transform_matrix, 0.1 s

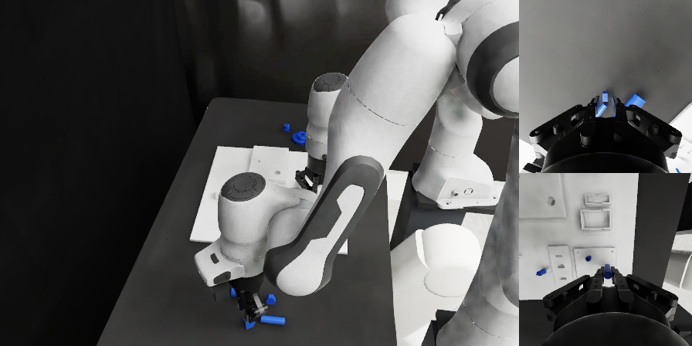R 322 -81 71, -1 0 -100, -100 -2 1, 15. L 450 253 63, 0 0 -100, 58 -82 0, 27. Camera 345 798 880, 11 -76 -64, -99 -15 0
right matrix: 0.025 -1.000 -0.014 0.322 -1.000 -0.025 -0.001 -0.081 0.001 0.014 -1.000 0.071; gripper: 0.015
left matrix: 0.816 0.578 -0.001 0.450 0.578 -0.816 -0.003 0.253 -0.002 0.002 -1.000 0.063; gripper: 0.027

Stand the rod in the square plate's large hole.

right matrix: 0.033 -0.999 0.001 0.331 -0.999 -0.033 0.003 -0.073 -0.003 -0.001 -1.000 0.067; gripper: 0.000
left matrix: 0.816 0.578 -0.001 0.450 0.578 -0.816 -0.003 0.253 -0.002 0.002 -1.000 0.064
